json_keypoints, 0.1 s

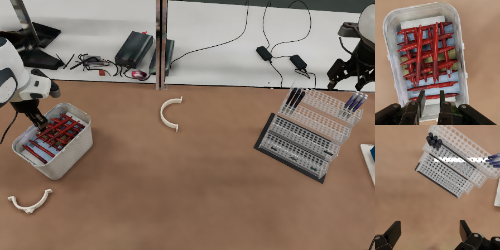R 564 -556 482, -6 0 -100, 5 -100 0, 87. L 556 403 253, -2 -2 -100, -66 -75 2, 25. Camera -10 -6 1097, 57 -9 -82, -3 -100 9
{"right": {"points": [570.5, -556.5, 601.4, 561.1, -503.0, 481.8, 566.5, -609.9, 481.4]}, "left": {"points": [558.3, 405.0, 372.5, 541.5, 385.7, 253.1, 571.4, 419.5, 251.9]}}

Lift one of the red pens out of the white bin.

{"left": {"points": [557.4, 400.4, 362.6, 542.1, 384.5, 242.5, 573.3, 416.9, 242.7]}}
